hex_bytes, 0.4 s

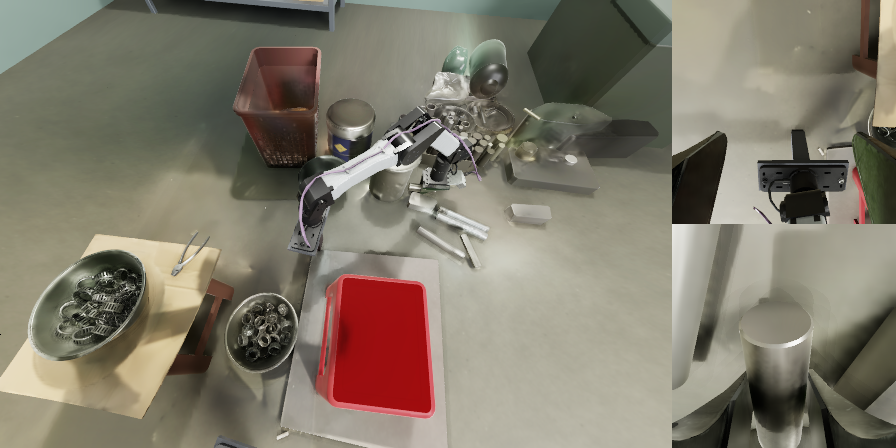R 368 794 596, 13 99 3, -16 5 -99, 34. L -492 301 -240, -45 89 12, 24 -1 97, 87. Camera 811, 0 88 47, 100 0 0

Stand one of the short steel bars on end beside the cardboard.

7DD82176D7DD7D97FACB0800800800800800800000
